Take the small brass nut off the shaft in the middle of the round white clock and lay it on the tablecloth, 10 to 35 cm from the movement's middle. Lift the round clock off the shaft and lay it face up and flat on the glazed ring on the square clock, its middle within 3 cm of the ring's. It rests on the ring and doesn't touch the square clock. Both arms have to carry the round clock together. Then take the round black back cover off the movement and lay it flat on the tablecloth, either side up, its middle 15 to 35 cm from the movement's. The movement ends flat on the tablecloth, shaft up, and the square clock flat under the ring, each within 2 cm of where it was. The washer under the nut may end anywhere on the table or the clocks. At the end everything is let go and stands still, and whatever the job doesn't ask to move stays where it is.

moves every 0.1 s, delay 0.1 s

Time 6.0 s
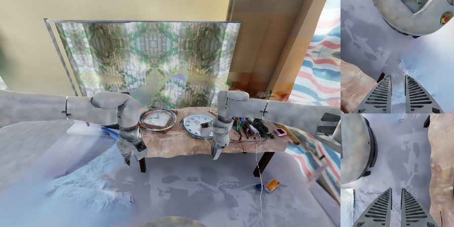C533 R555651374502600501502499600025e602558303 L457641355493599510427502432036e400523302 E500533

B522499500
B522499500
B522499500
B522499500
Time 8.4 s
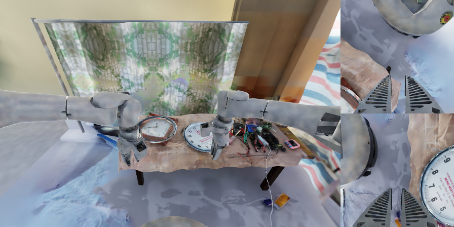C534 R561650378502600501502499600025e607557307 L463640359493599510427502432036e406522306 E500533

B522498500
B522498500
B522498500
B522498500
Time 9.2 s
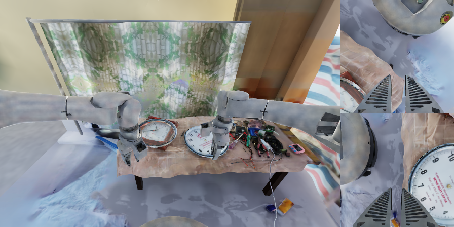C533 R556651373502600501501499600025e603558302 L458641352493599510428502431036e402523299 E500533

B522498500
B522498500
B522498500
B522498500
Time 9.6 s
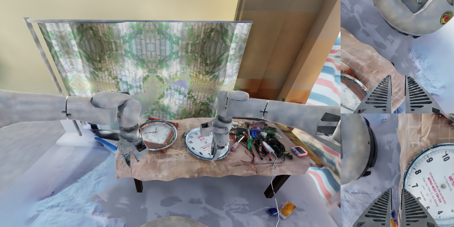C534 R558656375502600501501499600025e605563305 L459645355493599510427502431036e403527302 E500533

B522498500
B522498500
B522498500
B522498500
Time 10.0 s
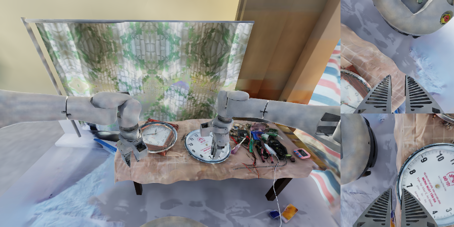C533 R557652375502600501504499600025e602559303 L459642358493599510425502433036e401524306 E500533

B522498500
B522498500
B523498500
B523498500
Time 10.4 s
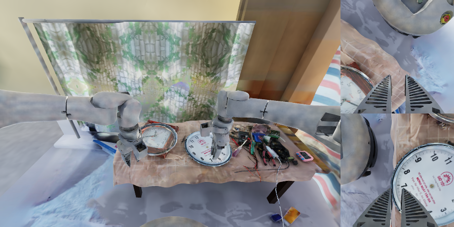C533 R557653374502600501503499600025e603560303 L459642355493599510427502432036e402524302 E500533

B523498500
B522498500
B522498500
B522498500
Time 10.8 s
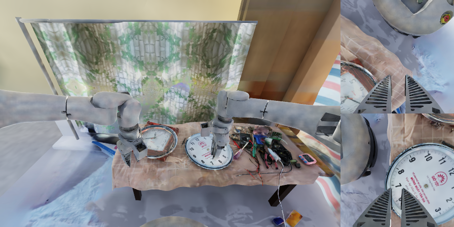C533 R556649376502600501502499600025e603556305 L458639356493599510427502432036e401521303 E500533

B522498500
B522498500
B522498500
B522498500
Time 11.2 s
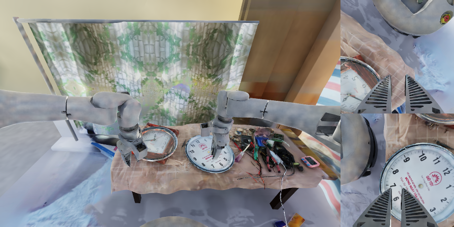C534 R554649376502600501503499600025e600556304 L456639357493599510426502432036e398521305 E500533

B522498500
B523498500
B523498500
B523498500
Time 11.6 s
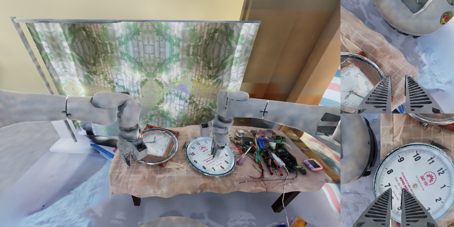C533 R558648375502600501502499600025e605555304 L460638355493599510427502432036e403520302 E500533

B523498500
B522498500
B522498500
B522498500
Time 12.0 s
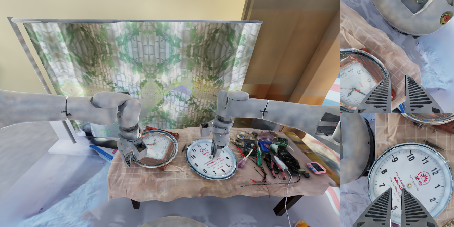C533 R556653375502600501503499600025e602560304 L457643356493599510426502432036e400525304 E500533

B522498500
B522498500
B522498500
B522497500
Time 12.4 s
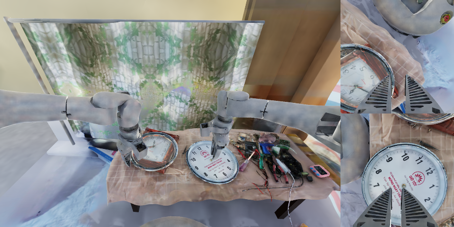C534 R555657371502600501502499600025e602564299 L457647351493599510427502432036e400529299 E500533

B522497500
B522497500
B518498500
B513498500
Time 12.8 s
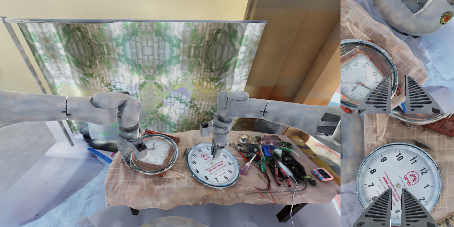C533 R558651374502600501503499600025e604558303 L459641356493599510426502432036e402523303 E500533

B508498500
B505498500
hold
hold
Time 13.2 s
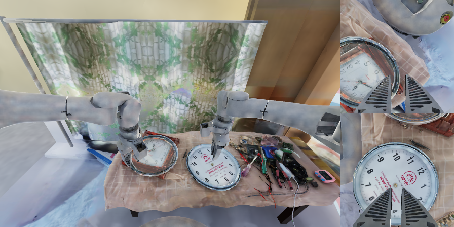C534 R555653373502600501502499600025e602561301 L457643353493599510427502432036e400525300 E500533

hold
R501515497
R503530495
R503535492
R501530493e501502498
R500522495e501495502
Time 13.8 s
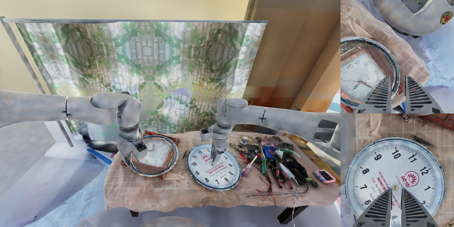C533 R555664372502600500502500600025e600562303 L456642356493599510427502432036e399524303 E500533

R500507505
R499501505
hold
hold
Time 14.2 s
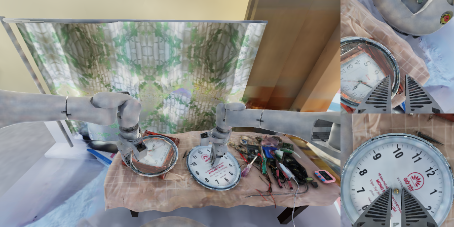C533 R555666374502600501502499600025e600562303 L456642356493599510427502432036e399524303 E500533

hold
R500501500500500500484
R500501500500500500484
R500500499500499500494
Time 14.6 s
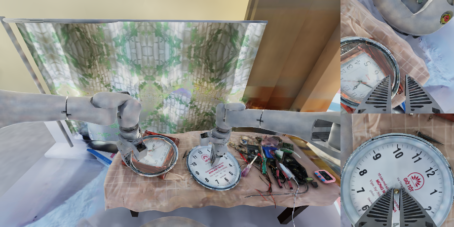C533 R555666374502600501502499600010e600562303 L456642356493599510427502432036e399524303 E500533

hold
hold
hold
R500497500
R500493500
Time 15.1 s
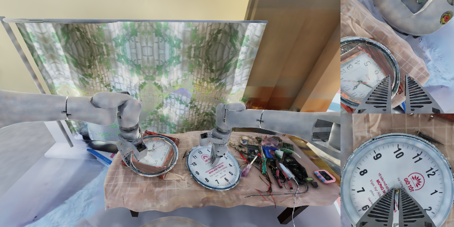C533 R555666373502600501502499600010e600561303 L456642356493599510427502432036e399524303 E500533

R501486501
R501481501e506480504
R501475502e508475505
R501466509
